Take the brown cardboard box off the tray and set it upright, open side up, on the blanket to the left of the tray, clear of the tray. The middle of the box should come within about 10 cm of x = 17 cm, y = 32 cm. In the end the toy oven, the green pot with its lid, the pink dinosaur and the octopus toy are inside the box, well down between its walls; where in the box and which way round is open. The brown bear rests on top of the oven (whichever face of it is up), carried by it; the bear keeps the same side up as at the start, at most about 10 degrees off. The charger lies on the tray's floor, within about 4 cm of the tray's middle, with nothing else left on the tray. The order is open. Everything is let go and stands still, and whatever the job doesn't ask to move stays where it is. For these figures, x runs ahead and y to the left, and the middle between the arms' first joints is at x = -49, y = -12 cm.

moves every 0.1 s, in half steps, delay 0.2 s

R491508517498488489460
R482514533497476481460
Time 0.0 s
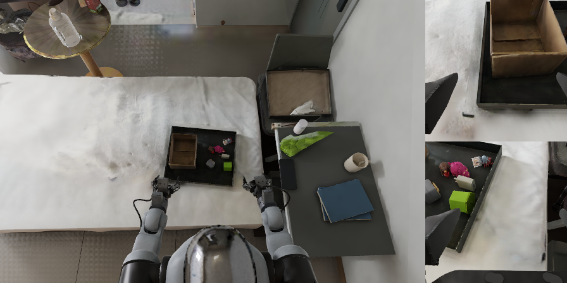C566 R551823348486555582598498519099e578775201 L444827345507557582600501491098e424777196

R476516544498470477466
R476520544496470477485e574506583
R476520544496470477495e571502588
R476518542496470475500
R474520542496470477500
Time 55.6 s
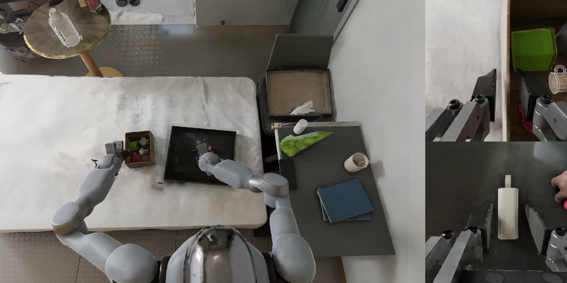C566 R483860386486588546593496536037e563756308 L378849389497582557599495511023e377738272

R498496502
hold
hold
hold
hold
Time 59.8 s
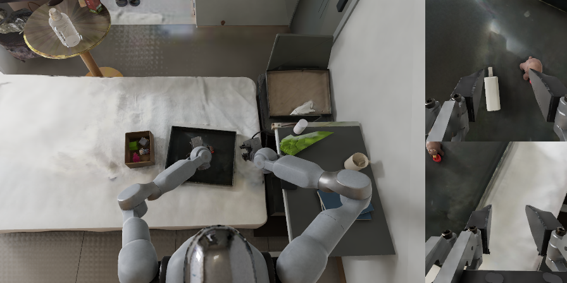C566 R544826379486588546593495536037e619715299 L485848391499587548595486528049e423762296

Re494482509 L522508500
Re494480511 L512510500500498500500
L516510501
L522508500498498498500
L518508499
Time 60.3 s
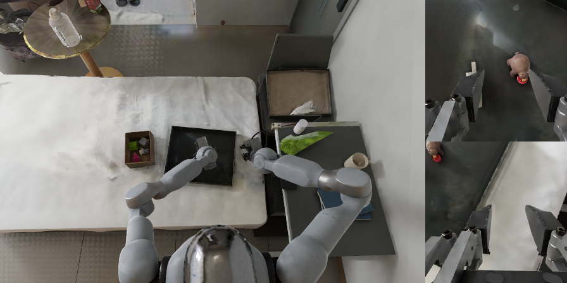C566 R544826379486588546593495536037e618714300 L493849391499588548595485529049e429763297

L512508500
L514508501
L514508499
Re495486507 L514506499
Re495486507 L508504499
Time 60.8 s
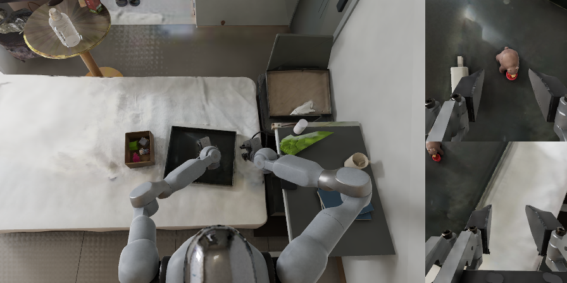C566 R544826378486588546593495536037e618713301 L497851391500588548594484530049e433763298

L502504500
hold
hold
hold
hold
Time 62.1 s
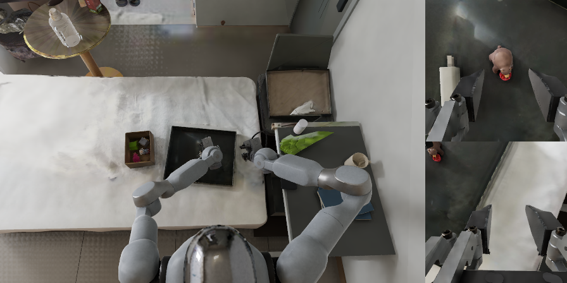C566 R544826378486588546593496536037e618711301 L499854393500588548594484530049e436764299

L489524514
L494518513
L496514511
L496512509
L494512509
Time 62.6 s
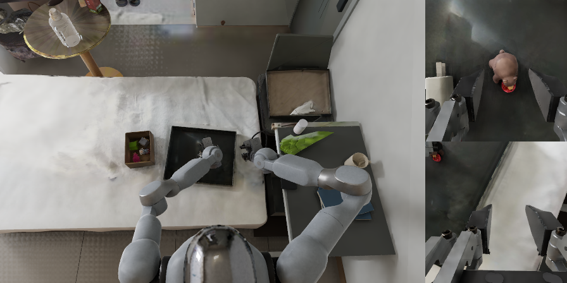C566 R544826378486588546593496536037e618711301 L499861396500588548594484531049e442764300

L496510509
L496510509
L497506506500500500494
L497502504500500500494e499492508
L498498502500500500487e497492508
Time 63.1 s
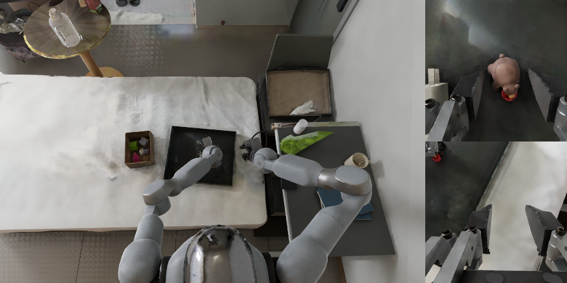C566 R544826378486588546593496536037e618711301 L498864398499588548594484531048e444763300

L495496503502500502487
L495498503500498500487
L498498502500500500487
L498500500500500500487
L500498500500500500487
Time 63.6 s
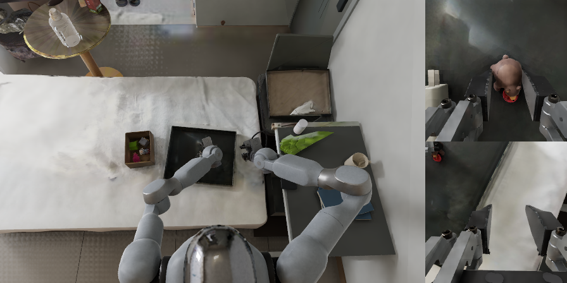C566 R544826378486588546593496536037e618711301 L498864398499588548594484531031e444763301

L500498500500500500494
L500500500500500500494
L498500502500500500494
L500500502500500500504
hold
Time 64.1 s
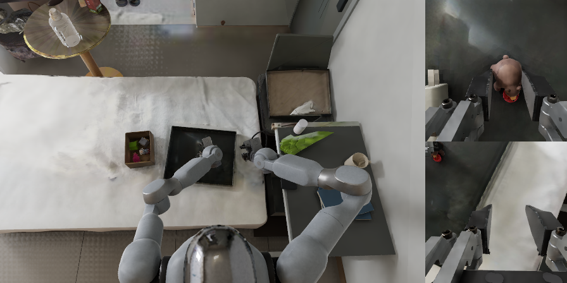C566 R544826378486588546593496536037e618711301 L498863398499588548594484531030e443763301

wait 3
L489466496
L479432494
L460410499
L452406497
L443428500
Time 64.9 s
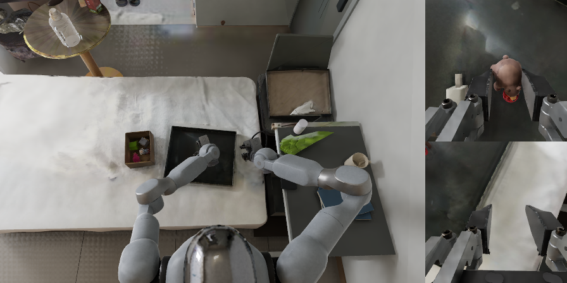C566 R544826378486588546593496536037e618711301 L492853397498588547594485531030e434761301

L447450503
L469474501
L463482503
L451482503
L428482507
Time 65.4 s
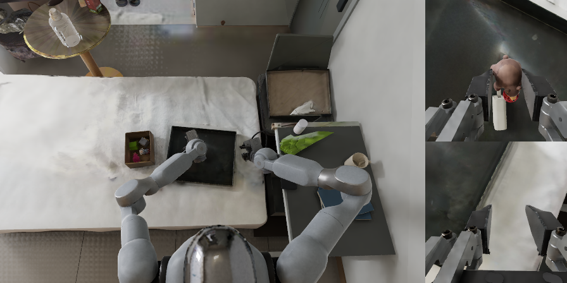C566 R544826378486588546593496536037e618711301 L479842397500588548594484530030e418757298

L432484506500500498500e456498476
L438486505e460500474
L435490502
L432490504
L434488504
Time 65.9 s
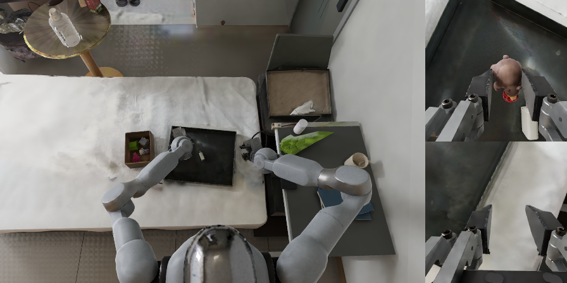C566 R544826379486588546593496536037e618711301 L461839398500588548594484530030e408755294

L434486506502500498500
L433484508
L430486506
L434486506
L432486506
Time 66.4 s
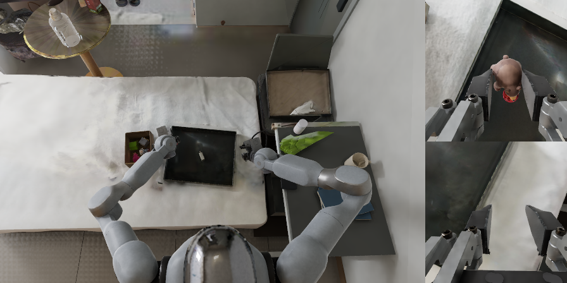C566 R544826379486588546593496536037e618711301 L443836400501588548594483530030e398751289

L430486508
L428488507
L428488507500500498500
L428488507
L423486508e474466495
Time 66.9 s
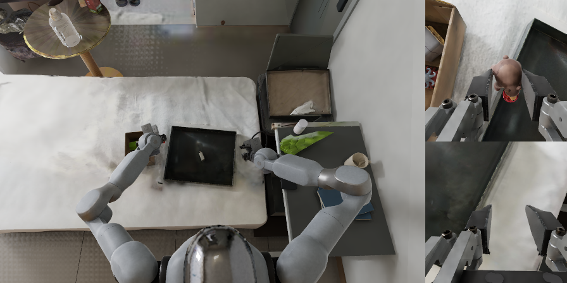C566 R544826379486588546593496536037e618711301 L426833401502588548594482529030e391746286

L426492507e476466498
L424496506
L426510507
L428520507
L455516502
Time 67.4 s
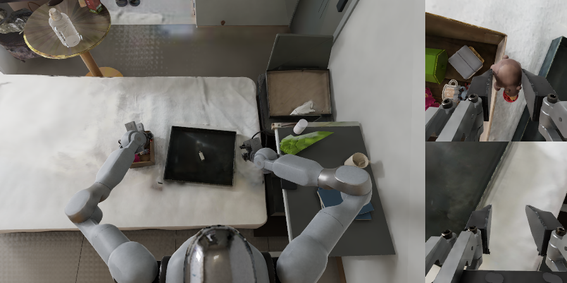C566 R544826379486588546593496536037e618711301 L409832403503587549594481529030e386740284

L467524502
L477534506e507492516
L475540504e509490518
L479520502
L491516503
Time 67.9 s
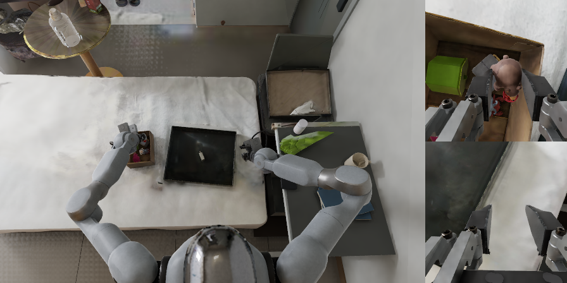C566 R544826379486588546593496536037e618711301 L400839404502588548594482529030e387740286

L499518504
L498522502
L496522499
L496518499e506494511
L498518500e506492513
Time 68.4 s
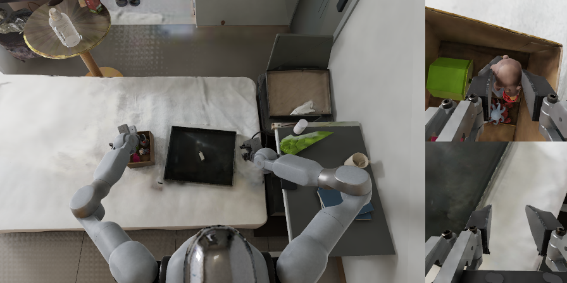C566 R544826379486588546593496536037e618711301 L399843404502588548594481530030e389740288

L495514503
L497512504
L498508502500498500521
L498504500500500500521
L500504500500500500516
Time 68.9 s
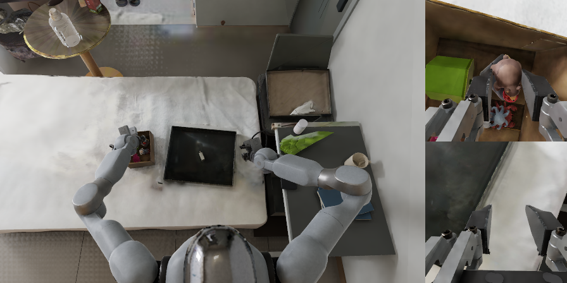C566 R544826379486588546593496536037e618711301 L399847405502588548594482530035e390740290

L498504500500500500505
L500502498
hold
hold
hold
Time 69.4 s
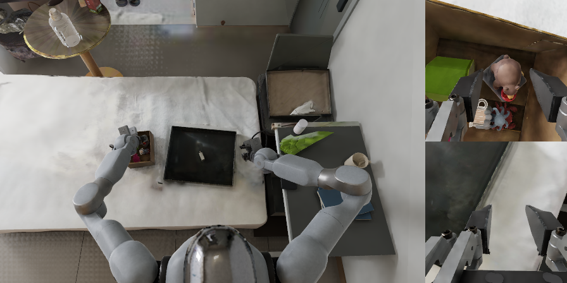C566 R544826379486588546593496536037e618711301 L399847405502588548594481530051e390739289

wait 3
L498470498
L497440495
L502408500
L510396500
L514434502
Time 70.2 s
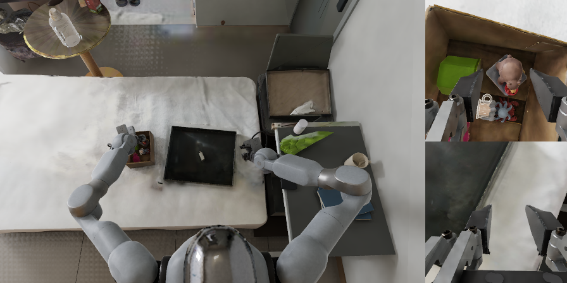C566 R544826379486588546593496536037e618711301 L397837403501588548593482531051e386736287

L511478504
L509502497
L504502499
L504502499
L504502499
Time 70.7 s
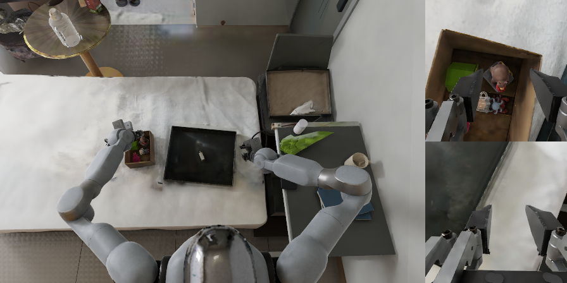C566 R544826379486588546593496536037e618711301 L398829403502587548594482530051e382732285

L504500499
hold
hold
hold
hold
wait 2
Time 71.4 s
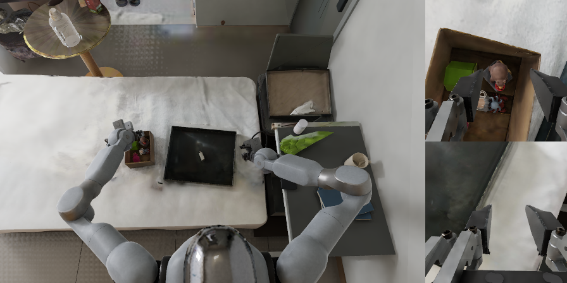C566 R544826379486588546593496536037e618711301 L398829403502588548594481530051e382732285

hold
hold
hold
hold
hold
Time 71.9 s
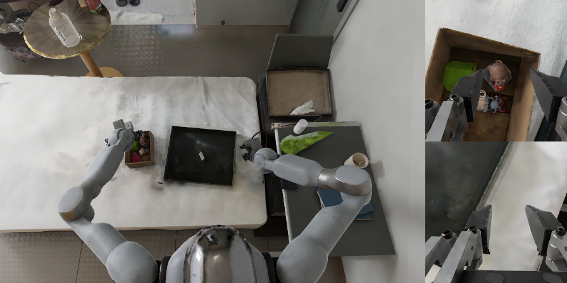C566 R544826379486588546593496536037e618711301 L398829403502588548594481530051e382732285

hold
hold
hold
hold
hold
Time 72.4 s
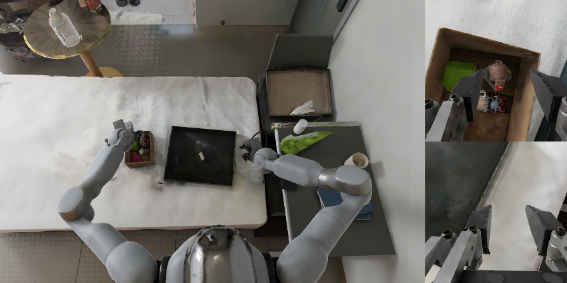C566 R544826379486588546593496536037e618711301 L398829403502588548594481530051e382732285

done
